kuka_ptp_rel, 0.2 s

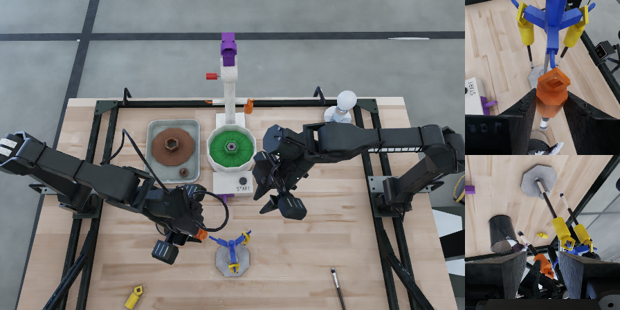R joints -2 92 84 -46 -27 -5, -64 -58 245, -44 55 -71, -90 -31 31, 37. L joints -18 84 71 -38 3 4, -129 90 207, -24 -59 -77, -93 38 0, 27. Camera -294 4 1020, 42 1 -91, 0 -100 -1

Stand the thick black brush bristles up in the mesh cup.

R: PTP_REL {A1 -2.67, A2 0.60, A3 1.53, A4 -3.08, A5 -1.51, A6 5.09}
R: GRIP(38.1)
L: GRIP(0.0)
